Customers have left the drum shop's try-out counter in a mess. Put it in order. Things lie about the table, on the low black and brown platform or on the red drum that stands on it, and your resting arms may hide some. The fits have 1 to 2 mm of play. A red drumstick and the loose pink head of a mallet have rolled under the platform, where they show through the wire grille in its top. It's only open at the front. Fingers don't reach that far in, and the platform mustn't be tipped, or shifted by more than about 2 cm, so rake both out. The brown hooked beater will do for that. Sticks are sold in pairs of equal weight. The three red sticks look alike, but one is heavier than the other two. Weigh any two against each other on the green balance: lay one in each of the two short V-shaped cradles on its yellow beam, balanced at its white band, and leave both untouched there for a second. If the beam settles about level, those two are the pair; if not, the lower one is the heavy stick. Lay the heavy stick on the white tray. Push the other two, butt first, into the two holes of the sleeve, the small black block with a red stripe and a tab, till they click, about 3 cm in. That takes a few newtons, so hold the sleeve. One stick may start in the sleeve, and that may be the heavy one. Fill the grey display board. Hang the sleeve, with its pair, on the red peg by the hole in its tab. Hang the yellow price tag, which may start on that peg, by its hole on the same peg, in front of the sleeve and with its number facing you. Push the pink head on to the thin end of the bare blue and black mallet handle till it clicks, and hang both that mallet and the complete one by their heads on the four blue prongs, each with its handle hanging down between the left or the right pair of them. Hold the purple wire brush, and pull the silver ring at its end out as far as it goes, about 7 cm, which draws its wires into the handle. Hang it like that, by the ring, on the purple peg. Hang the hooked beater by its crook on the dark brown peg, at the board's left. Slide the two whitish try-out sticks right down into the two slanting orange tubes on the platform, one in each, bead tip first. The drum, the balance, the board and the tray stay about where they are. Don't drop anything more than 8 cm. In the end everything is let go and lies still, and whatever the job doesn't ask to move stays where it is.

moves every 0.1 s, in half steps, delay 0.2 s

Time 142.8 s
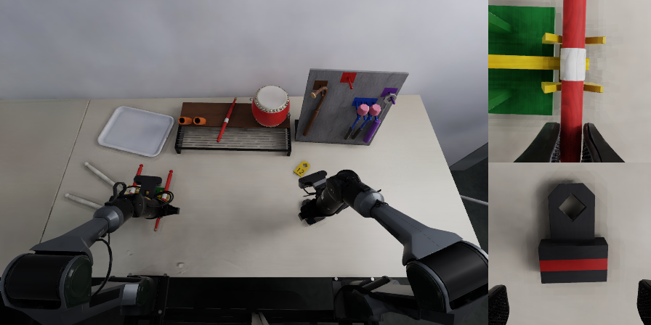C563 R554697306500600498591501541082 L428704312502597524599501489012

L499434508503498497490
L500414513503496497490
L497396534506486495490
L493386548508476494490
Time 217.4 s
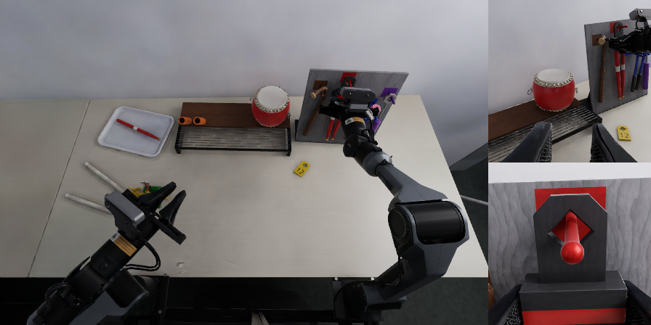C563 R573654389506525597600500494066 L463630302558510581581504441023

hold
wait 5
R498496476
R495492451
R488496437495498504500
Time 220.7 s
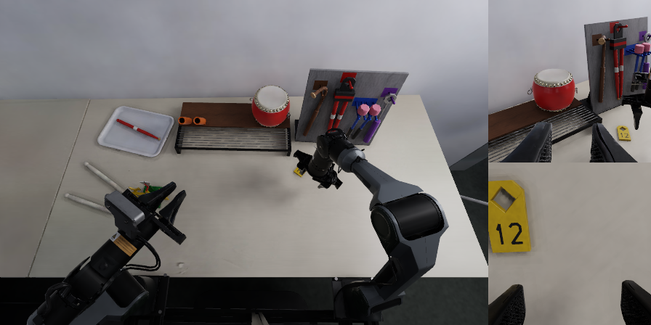C563 R552697335499600501574502433061 L463630302558510581581504441023

R497502490
R497502490
R498502491
R500502494
R502502496
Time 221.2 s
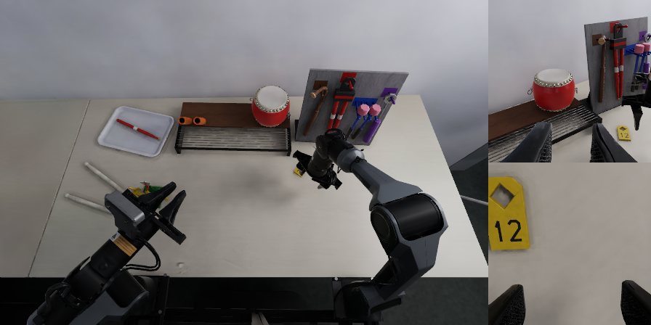C563 R551697334499600500575501433061 L463630302558510581581504441023

hold
hold
R496514520
R488528542
R484536558
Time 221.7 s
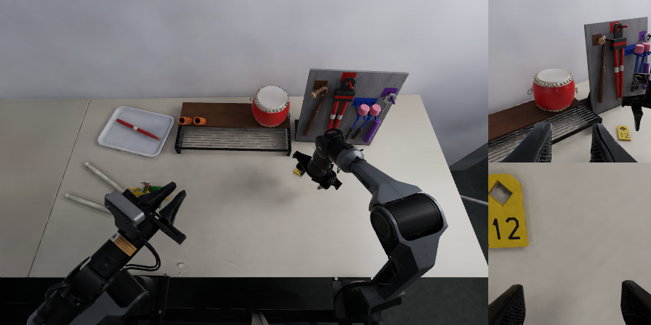C563 R551697334499600499575500433061 L463630302558510581581504441023

R481536564
R482536562
R484536558
R491536539
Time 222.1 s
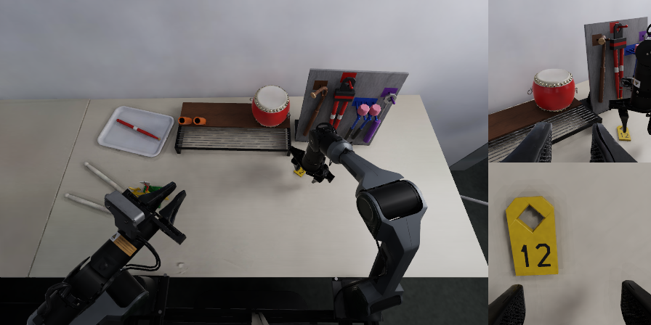C563 R548704344499600499575500434061 L463630302558510581581504441023

R495536522
R499532511
R498530510
R499518511505500503500
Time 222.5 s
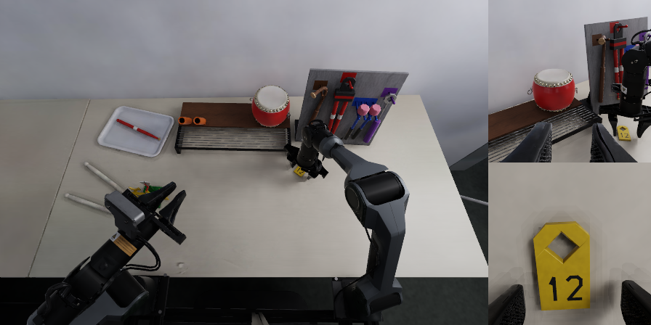C563 R547710347500600496575497434061 L463630302558510581581504441023

R501508510505500503500
R500506506
R500506503
R500506503503500500460
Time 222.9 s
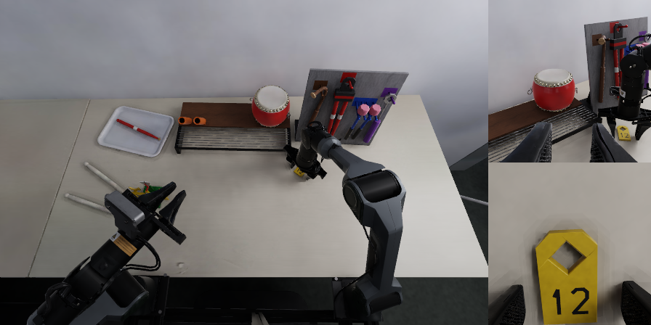C563 R546712348500600498575499434061 L463630302558510581581504441023

R500506503501500502460
R501504502501500502460
R501504502501498502468
R500504500501500502468
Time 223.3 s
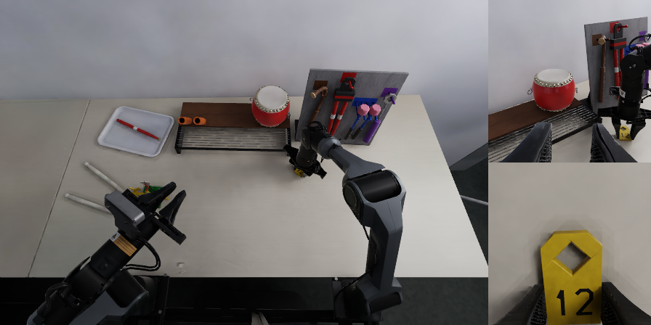C563 R546712349499600498575499434033 L463630302558510581581504441023

R500504500501500502468
R501490502
R501474502
R505448488
R507424478504498502490
R501412486519488510490
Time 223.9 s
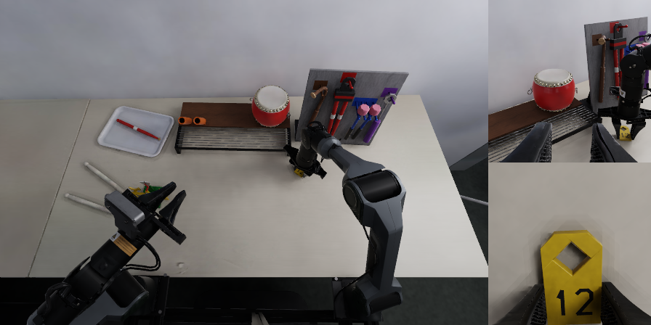C563 R546711348500600497575498434033 L463630302558510581581504441023

R495418497530476517490
R489422515545466522490
R486420536559462526490
R489412549569462520490
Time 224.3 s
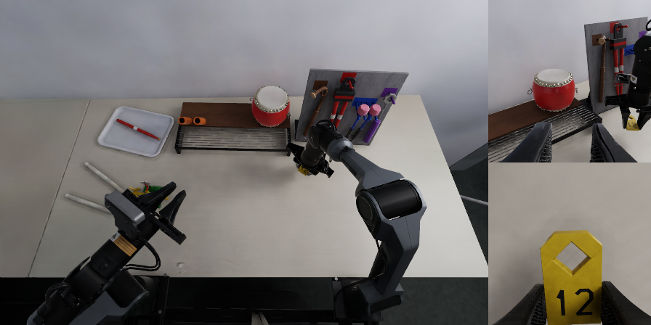C563 R547698345494600508581509443033 L463630302558510581581504441023

R494404555575464515490
R505398559579468506490
R515394561579472501490
R529390562580480492490
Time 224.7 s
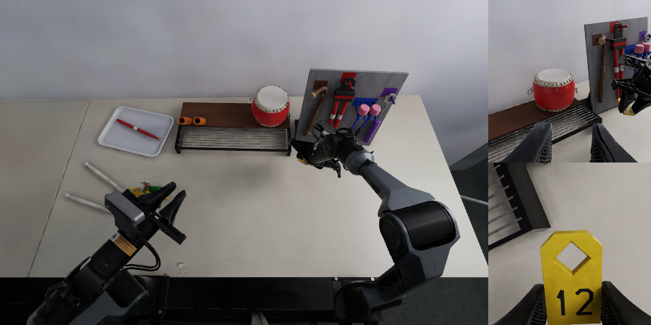C563 R545686352480590539589533469033 L463630302558510581581504441023

R539386564581486487490
R553384562580494477490
R566380562579500469490
R579378556575508462490
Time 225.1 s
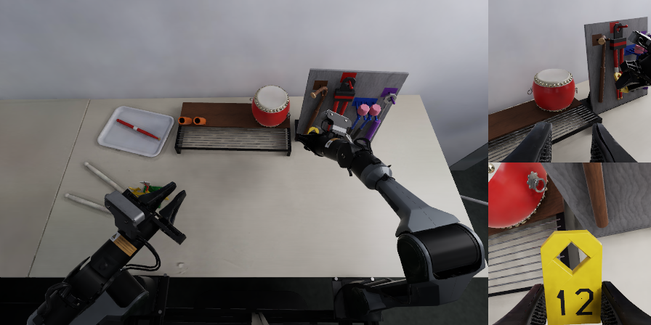C563 R550671361478569569593536494033 L463630302558510581581504441023

R590378550573512456490
R592388537563518454490
R594398527554524459490
R576422522540522466490
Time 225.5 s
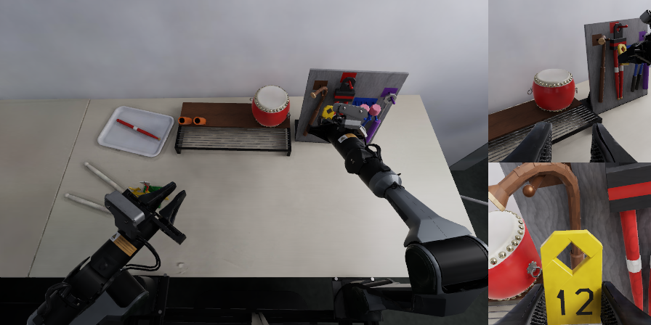C563 R561656370491543590599516502033 L463630302558510581581504441023

R561438519530518477490
R540460516520512486490
R527474516513508494490
R517480514509506495490
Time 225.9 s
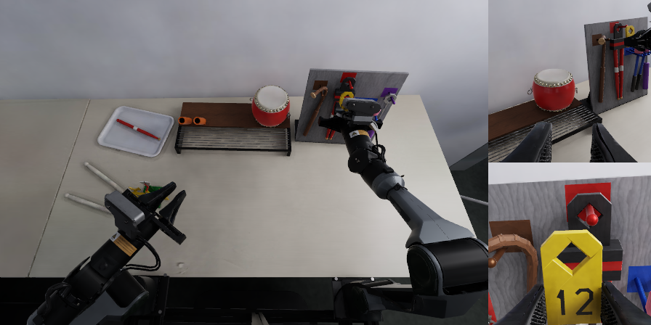C563 R570648373504528596600503495033 L463630302558510581581504441023

R515482511507504496490
R515480508507504496490
R514482507509506498490
R512482505507504499490
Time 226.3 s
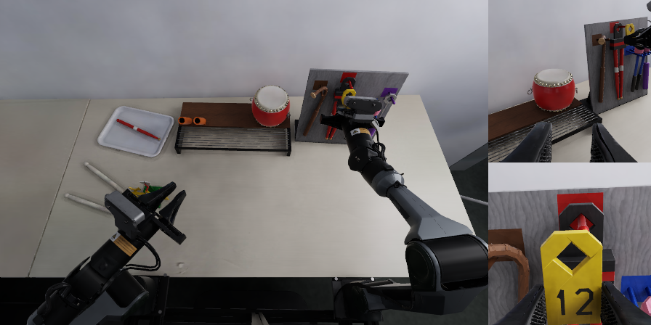C563 R571648375504528596600501495033 L463630302558510581581504441023

R512482505507504499490
R511482504507504499490
R513482502506504498490
R513484502506504498490
R513484502507504499490
R511484504507504499490
R513484502507504499490
R514484504507504499490
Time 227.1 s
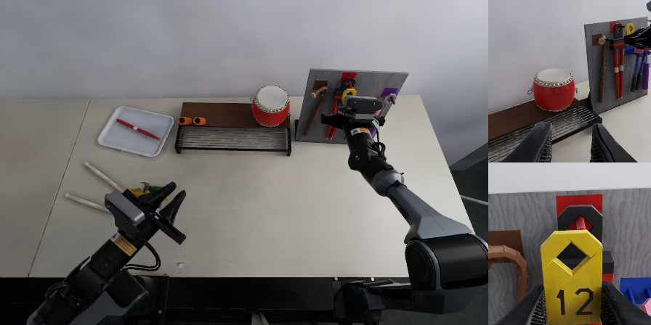C563 R571648375504527596600501495033 L463630302558510581581504441023

R514484504507504499490
R513484502506506498490
R513484502506506498490
R511484504506504498490
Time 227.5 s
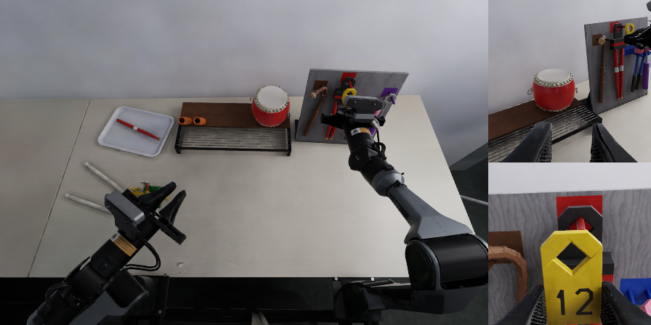C563 R571647375504527596600501495033 L463630302558510581581504441023

R511482504507504499490
R511482504507504499490
R508482503507504499490
R508482503507504499490
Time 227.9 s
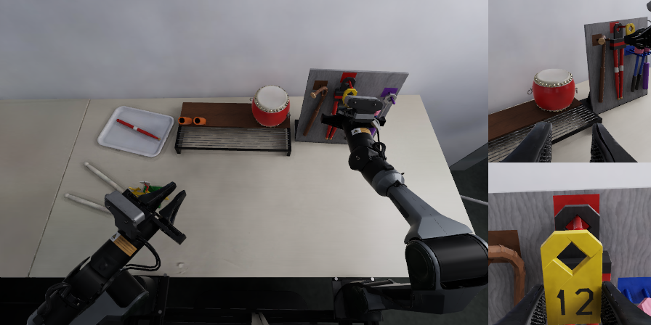C563 R571648375505528596600500495033 L463630302558510581581504441023

R508482503507504499490
R511482504507504499490
R511482504507504499490
R511482504507504499490
R508482503507504499490
R508482503507504499490
R513478510510506499490
R520472514514508498490
R519472513514508498490
R516472510512506498490
R514476507509504498490
R512480505507504499490
R510490502
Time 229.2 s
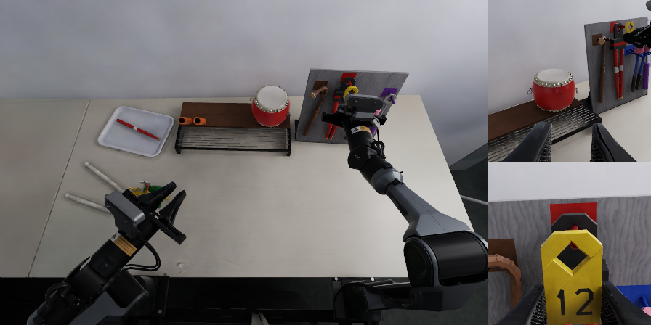C563 R572646376506525597600500493033 L463630302558510581581504441023

R506496500503502500490
R504498499500502500490
R504498499
R506496500
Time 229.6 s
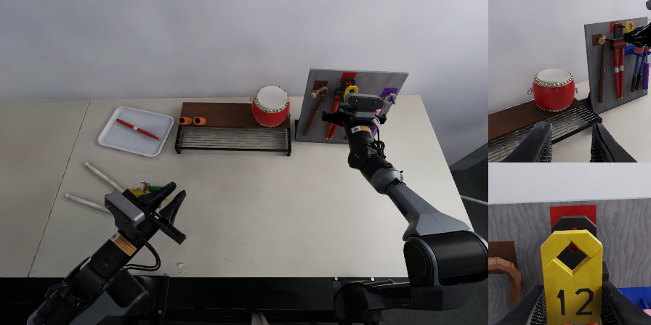C563 R572646376506525597600501493033 L463630302558510581581504441023

R507494502
R507494502
R507494502
R508492501
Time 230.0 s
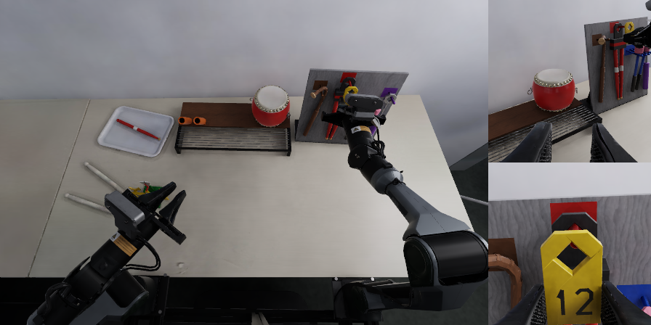C563 R572647376506526596600501493033 L463630302558510581581504441023

R508492501
R506492500
R506492500
R506492500
R508492501
R508492501
R508492501
R507492499
R506492500
R507492502
R508492501
R508492501
R508492501
R507492499
R506492500
R506492500
R508492501
R508490501
R508492501
R510488502506504498490
R514484504509504498490
R514484504509504498490
R513484502509504498490
R508490501504504499490
R506496500
R506496500
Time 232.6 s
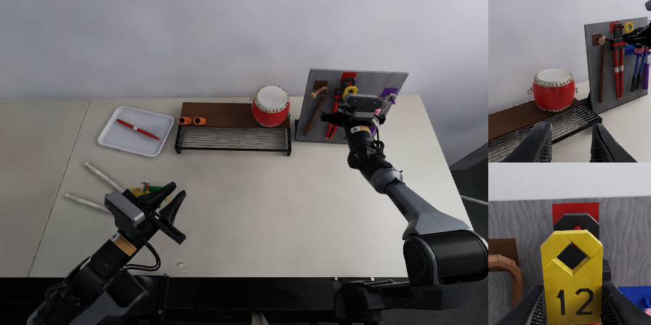C563 R571647377506525597600500494033 L463630302558510581581504441023

R507494502
R508492501
R508490501
R508490501
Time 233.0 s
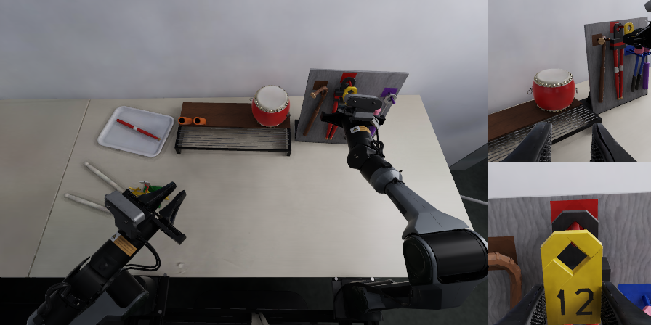C563 R572648377506526596600500493033 L463630302558510581581504441023

R508490501
R508490501
R508490501
R508490501
R507492499
R506494500
hold
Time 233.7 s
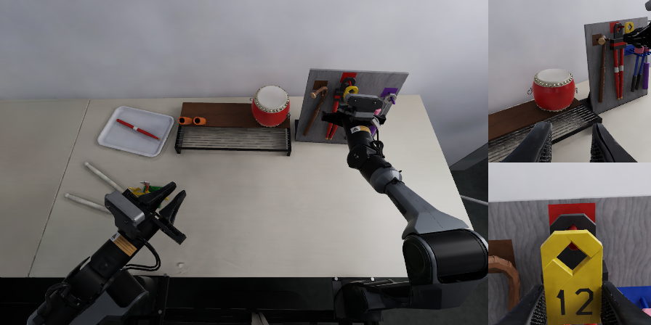C563 R572647377508524597600500492033 L463630302558510581581504441023

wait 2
R502500506
R502502512
R503500513
R503496516
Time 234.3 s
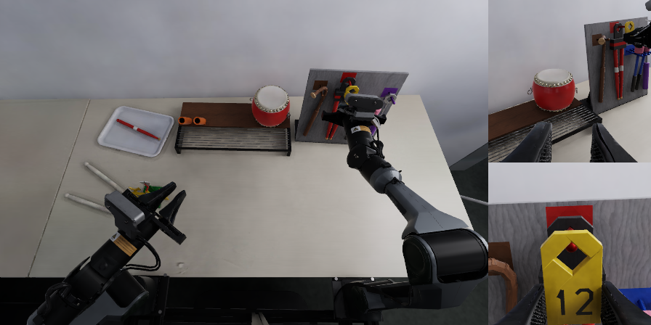C563 R572647377508525597600500492033 L463630302558510581581504441023

R501494517
R501494517
R501498517
R501500520
